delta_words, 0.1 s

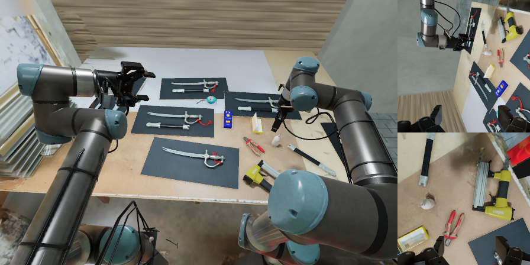R 374 666 585, 0 100 0, -54 0 -84, 77. L -150 411 520, 79 41 46, -36 91 -21, 82. Camera 956, 2 78 63, 100 -2 0

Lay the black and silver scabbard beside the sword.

R right 61 up 40 near 2 cw 4 open 4 L tipaway 0 open 1
